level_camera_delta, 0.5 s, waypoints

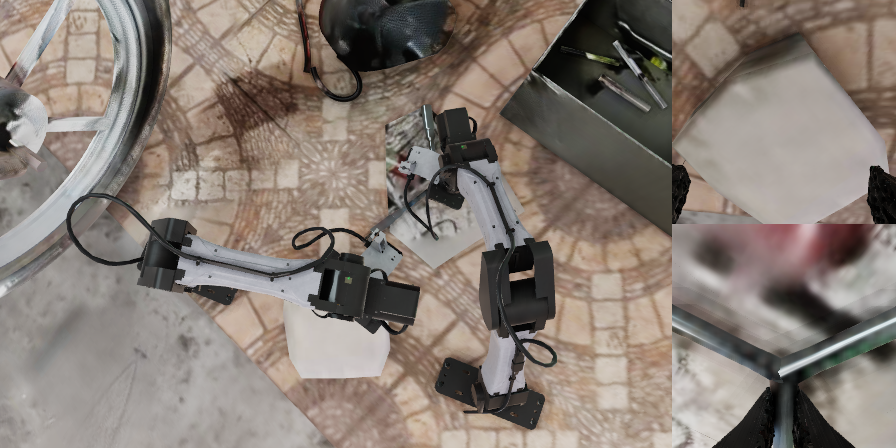R 208 1265 262, 1 100 2, 39 -2 92, 12. L 19 1097 52, 6 100 7, 78 0 -62, 93. Camera 1285, -1 99 15, 100 1 0

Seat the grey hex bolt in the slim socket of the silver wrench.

R504513491497502500488 L503490500499500496501
